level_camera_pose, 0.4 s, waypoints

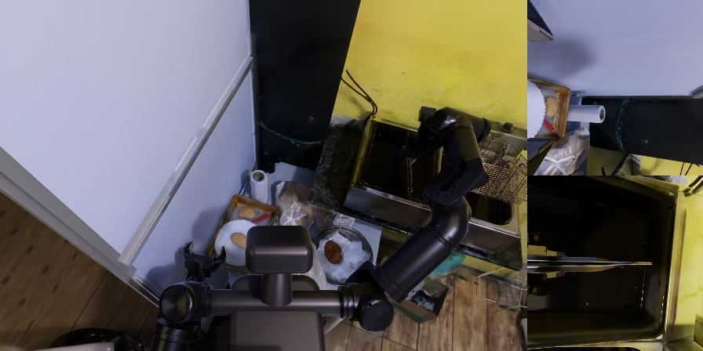R 522 936 681, 8 97 24, 96 -1 -27, 19. L -198 1105 433, 16 23 96, 99 2 -17, 107. Camera 1415, 0 84 55, 100 0 0
R630734420508597524596499473019 L451776358516523596599502483107

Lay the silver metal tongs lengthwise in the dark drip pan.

R635743421515596522593493464006
